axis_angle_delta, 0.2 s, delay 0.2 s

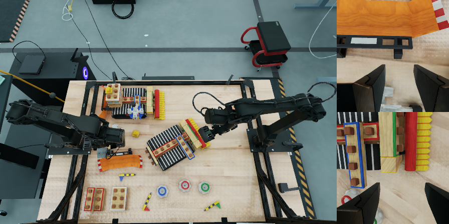R -11 -175 172, -2 30 -95, 46 -84 -28, 49. L -40 295 90, -6 1 -100, -11 99 2, 32. Camera -304 19 1016, 43 -1 -90, -1 -100 0

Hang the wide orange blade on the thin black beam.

right gripper: 4.9
left position: 0.0 0.2 -1.4; rotation: -0.27 -0.59 -0.76 0.9; gripper: 3.1
